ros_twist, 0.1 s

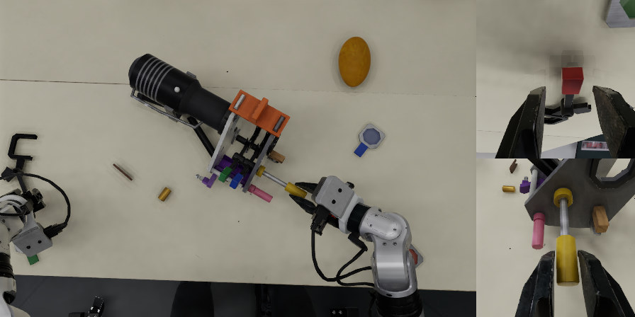R 275 -88 106, 43 76 -48, 88 -48 2, 16. L 259 423 30, 36 25 -90, -50 87 4, 36. Camera 144 13 840, 25 1 -97, 3 -100 0

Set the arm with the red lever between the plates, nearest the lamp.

right_twist: {linear: {x: 0.000, y: 0.000, z: 0.000}, angular: {x: 0.00, y: 0.00, z: 0.00}}
right_gripper: {position: 0.000}
left_twist: {linear: {x: 0.004, y: -0.004, z: -0.028}, angular: {x: 0.00, y: 0.00, z: 0.00}}
left_gripper: {position: 0.037}
